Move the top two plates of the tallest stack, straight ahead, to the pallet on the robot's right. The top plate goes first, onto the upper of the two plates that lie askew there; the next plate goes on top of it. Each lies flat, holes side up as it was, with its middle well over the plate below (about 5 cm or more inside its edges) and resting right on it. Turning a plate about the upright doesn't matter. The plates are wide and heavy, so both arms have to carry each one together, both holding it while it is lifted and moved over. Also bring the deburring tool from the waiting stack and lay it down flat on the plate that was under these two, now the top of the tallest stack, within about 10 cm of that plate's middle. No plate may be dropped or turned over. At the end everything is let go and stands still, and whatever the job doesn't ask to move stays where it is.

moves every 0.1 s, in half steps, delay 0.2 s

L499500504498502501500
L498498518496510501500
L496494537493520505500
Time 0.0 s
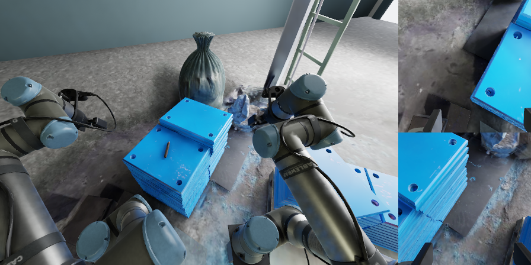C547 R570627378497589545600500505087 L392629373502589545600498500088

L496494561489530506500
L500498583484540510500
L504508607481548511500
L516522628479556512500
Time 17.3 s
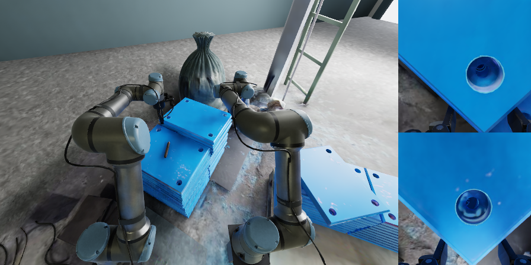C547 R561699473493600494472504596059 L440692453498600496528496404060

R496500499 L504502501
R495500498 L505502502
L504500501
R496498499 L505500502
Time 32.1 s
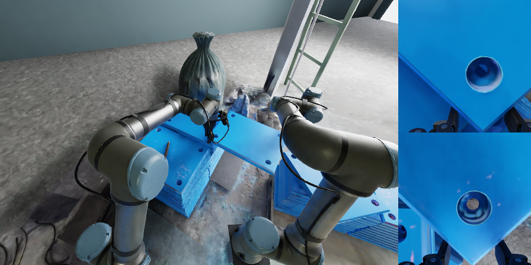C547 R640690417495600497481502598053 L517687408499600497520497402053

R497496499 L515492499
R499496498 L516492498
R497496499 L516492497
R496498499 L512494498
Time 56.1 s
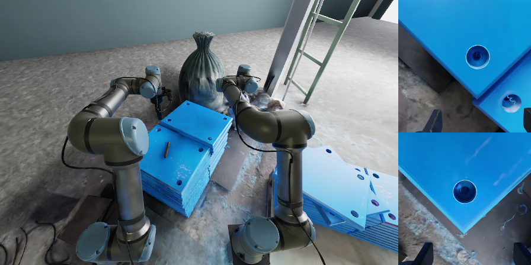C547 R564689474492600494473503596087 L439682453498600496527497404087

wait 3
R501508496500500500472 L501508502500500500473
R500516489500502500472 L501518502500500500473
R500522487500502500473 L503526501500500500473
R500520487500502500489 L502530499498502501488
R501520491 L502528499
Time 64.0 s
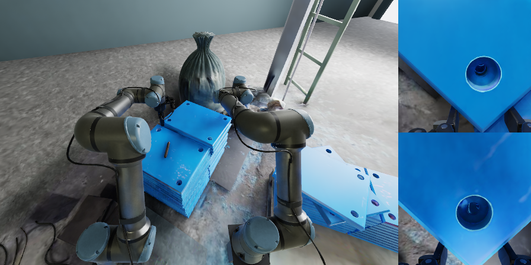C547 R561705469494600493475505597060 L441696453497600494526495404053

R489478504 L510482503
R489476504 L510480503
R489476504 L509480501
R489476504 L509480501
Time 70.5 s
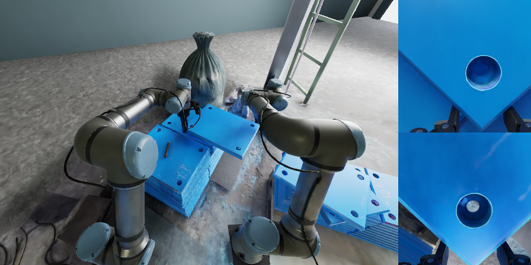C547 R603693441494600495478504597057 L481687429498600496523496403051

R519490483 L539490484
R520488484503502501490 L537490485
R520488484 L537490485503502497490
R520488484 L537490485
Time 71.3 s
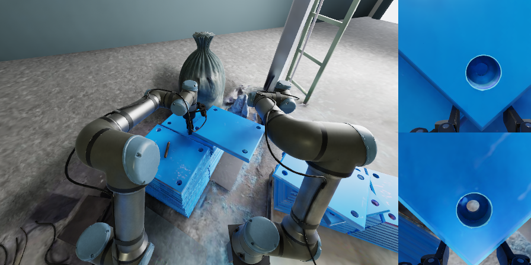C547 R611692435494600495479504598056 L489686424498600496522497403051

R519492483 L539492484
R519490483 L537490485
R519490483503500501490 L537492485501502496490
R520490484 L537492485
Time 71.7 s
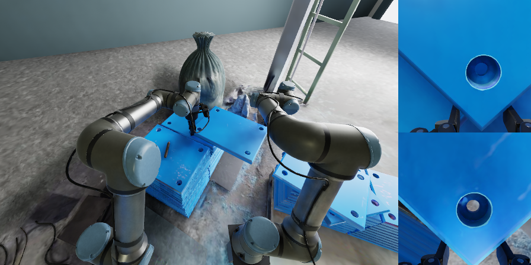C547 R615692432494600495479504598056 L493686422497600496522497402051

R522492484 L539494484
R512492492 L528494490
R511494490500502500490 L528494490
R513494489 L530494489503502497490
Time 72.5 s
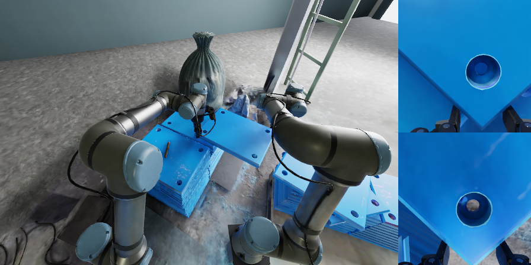C547 R624691426495600495480504598055 L501686417498600496521497402050

R520494484503500501490 L537494485501502497490
R511494490 L529494492
R511494490 L529496492
R513494489 L530496489
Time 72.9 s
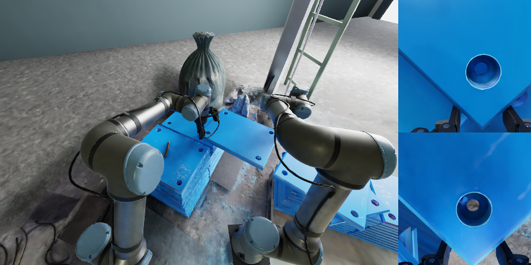C547 R629691423495600496481503598055 L506686414498600497520497402050

R519494483 L537496485
R519494483 L537496485501502497490
R519492483 L537496485
R520492484503502501490 L537496485
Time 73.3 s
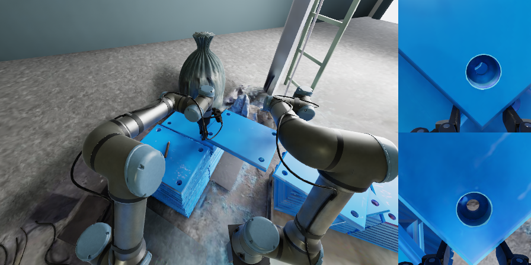C547 R632691421495600496481503598055 L509686412498600497520497402050

R520494484 L537494485502502495490
R520494484 L537494485
R521494482 L539494484
R521492482 L539492484
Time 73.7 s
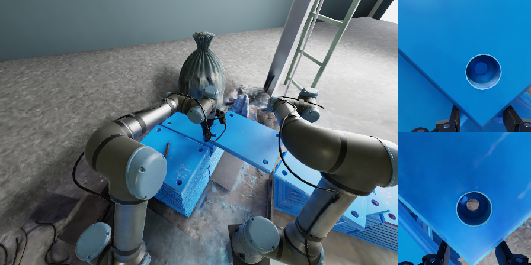C547 R637691418495600496482503598054 L514686410498600497519497402050

R521494482 L537494485
R520494484 L537496485501502497490
R521494482 L537496485
R521494482 L537496485
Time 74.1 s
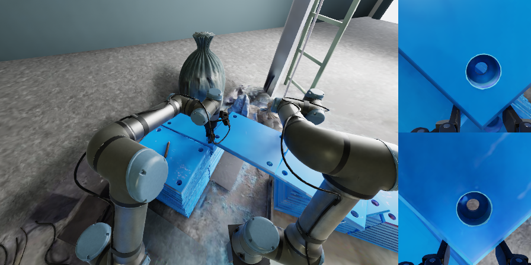C547 R642691414495600497482503598054 L519686407499600497519498402049

R521494482501502502490 L537494485
R519494483 L537494485
R522494484 L537494485501502497490
R520494484 L536496483
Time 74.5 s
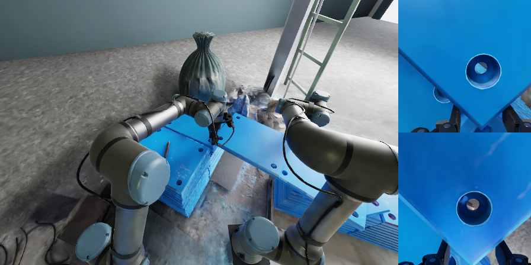C547 R647691411495600496483503598054 L523686404499600497518498402049

R522494484 L536496483
R520496484502500499490 L537496485501502496490
R522494484 L537494485
R522494484 L537494485
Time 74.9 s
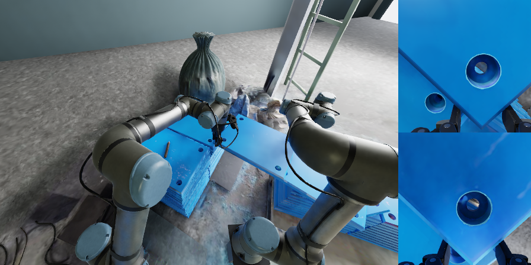C547 R651691407495600496483503599053 L528686401499600498518498402049

R522494484 L538494482503502497490
R522494484 L537496485
R522494484503502501490 L537496485
R522494484 L537496485
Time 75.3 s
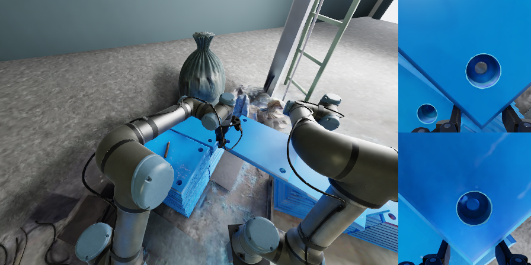C547 R656690404496600497483502599053 L533686399499600498517498401049

R522496484 L537494485
R520496484 L537494485
R520496484 L537494485501502497490
R520496484 L537494485
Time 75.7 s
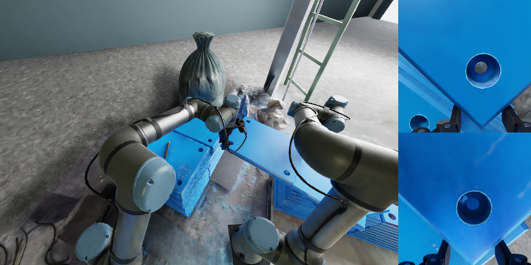C547 R661690400496600498485502599053 L538687396499600498517498401048

R522496484 L537494485
R522496484 L537494485
R522498484501502502490 L536494483501502496490
R522498484 L536494483
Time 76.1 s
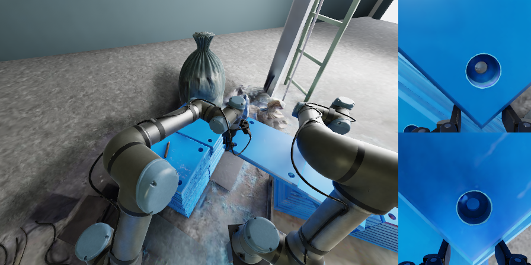C547 R667690397496600498485502599053 L543687393499600498516499401048

R522498484 L536494483
R522496484 L539494484
R522498484 L536496483
R522498484 L537494485501502497490
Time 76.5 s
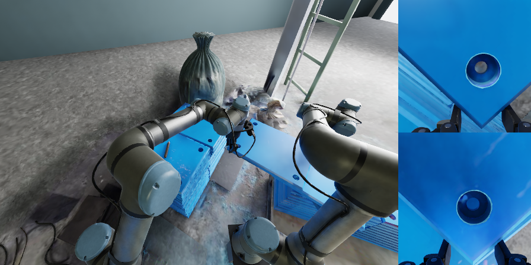C547 R671690393496600498486502599052 L548687390500600498515498401048

R522498484 L537494485
R522498484 L537494485
R522498484500502500490 L536494483502502495490
R522498484 L536494483
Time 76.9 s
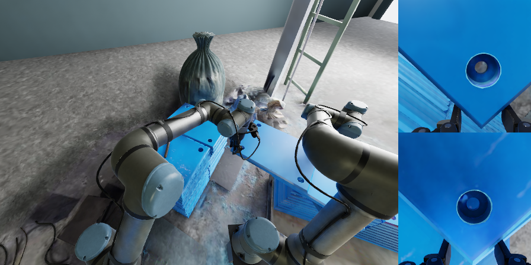C547 R677690390496600498486501599052 L553687388499600498515498401048

R522498484 L539494484
R524498483 L538494482
R521498482 L536494483
R522498484 L536494483
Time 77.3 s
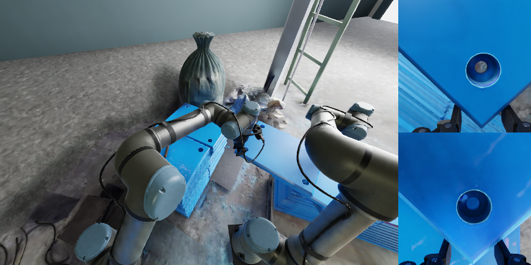C547 R681690387497600498487502599051 L557687385500600499514499401047

R522498484 L537494485501502497490
R522498484503500501490 L536494483
R521498482 L536494483
R522498484 L536494483
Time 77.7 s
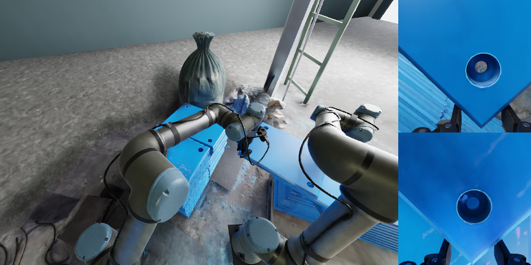C547 R686689383497600498487502599051 L562687382500600499514499401047

R522500484 L536494483501502496490
R522498484501502502490 L537492485
R521498482 L536494483
R522496484 L537494485
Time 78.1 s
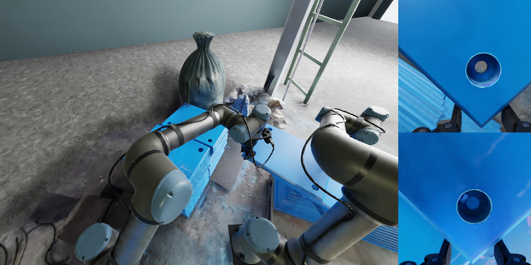C547 R691689379497600499487501599051 L567687379500600499513499401047

R522498484 L538494482
R522498484 L536492483501502497490
R521500482 L536494483
R521500482 L536494483
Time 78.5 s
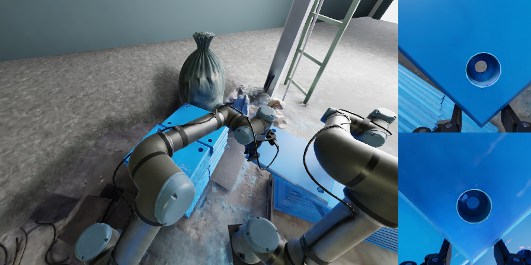C547 R695689377498600499488501599050 L571687377500600499513499401047

R522498484 L538494482
R522498484501502502490 L538492482501502496490
R522498484 L536494483
R521500482 L536494481
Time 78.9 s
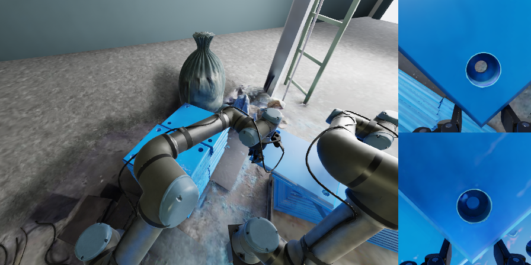C547 R701689373498600499489501599050 L577688374500600499512499401046

R522498484 L536494481
R522498484 L536492481
R522498484 L536492483
R524498483 L538494480501502496490
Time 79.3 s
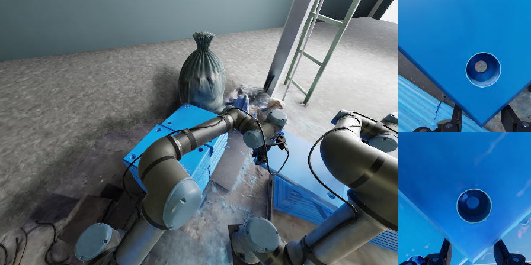C547 R705689370497600499489501599050 L581688371501600499511499401046

R524500483 L538494480
R524500483500500500490 L538494480
R522498484 L536492483
R520498484 L535492484
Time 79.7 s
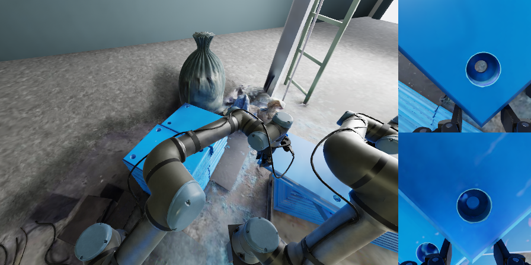C547 R710689366497600499489501599050 L586688368501600499511499401046

R522498484 L536492481
R522500484 L536494481
R524500483 L537494478
R524500483 L536492481
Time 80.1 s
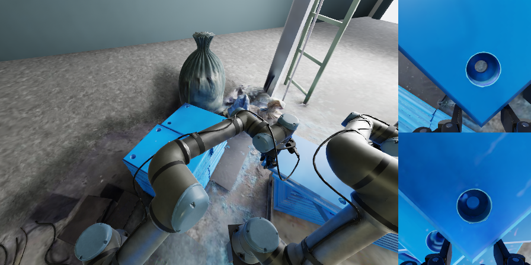C547 R716689363498600499490501599050 L591688365501600499511499401046

R524500483 L535492479
R522500484 L534492482
R519500487 L532494482
R512498492 L525494487
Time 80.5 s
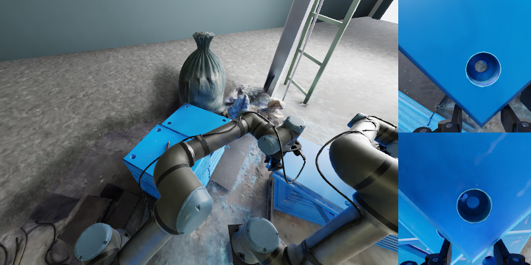C547 R720689360498600499490501599050 L595688362501600499511499401046

R510498492 L523494488
R509500490 L523494488
R514502491 L525494487
R510502492 L523494488
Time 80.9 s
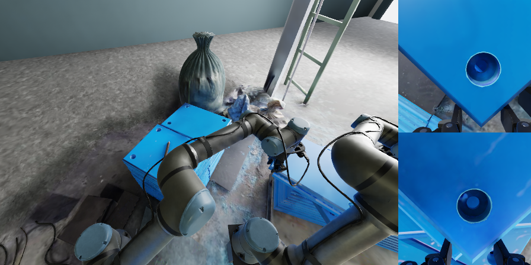C547 R723689358498600499490501599050 L598688360501600499511499401046

R507500495 L518494491
R504500494 L518494491
R505502496 L518496491
R506502494 L518496491
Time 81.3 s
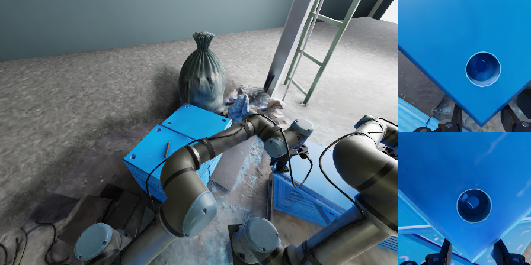C547 R725689356498600499490501599050 L601688359501600499511499401046

R505502496 L518494491
R504500494 L516494492
R503500497 L516494492
R503500497 L514494493
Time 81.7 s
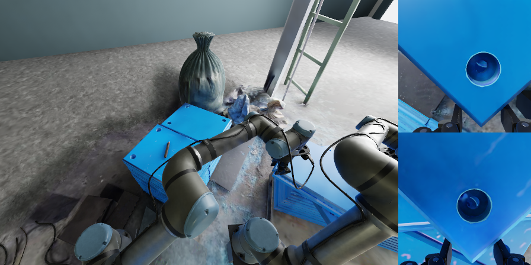C547 R727690355498600499490501599049 L603689358501600499511499401046

R501502497 L514494493
R501502497 L514494493
R501500497 L515494495
R502500499 L513494495
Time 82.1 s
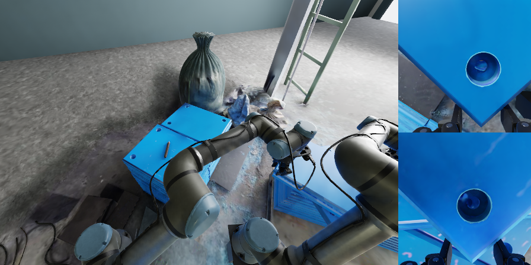C547 R728690354498600499490501599049 L603689357501600499511499401046

R501500497 L513494495
R499502498 L513494493
R499500498 L513494495
R500500500 L511494496
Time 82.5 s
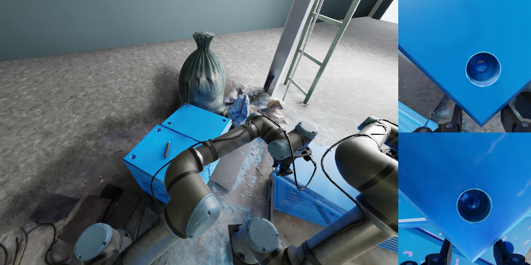C547 R729691354498600499490501599049 L604689357501600499511499401046

R500502500 L511496496
R500504500 L511498496
R500504500 L513498495
R499504498 L513498495
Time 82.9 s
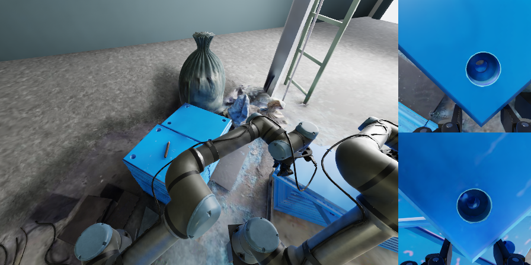C547 R729691354498600499490501599049 L605690356501600499511499401046

L511498494
L509496495
L509494497
L510488499
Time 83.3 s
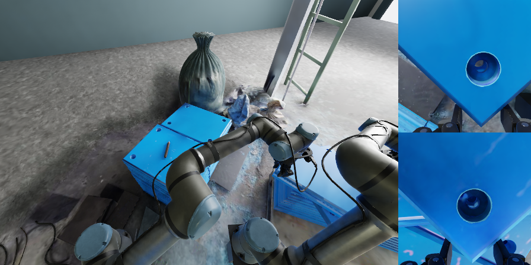C547 R730692353498600499490501599049 L605691356501600499511499401045

L510488499
R496500501 L509492497
R496500501 L509490497
R496500501 L509492497
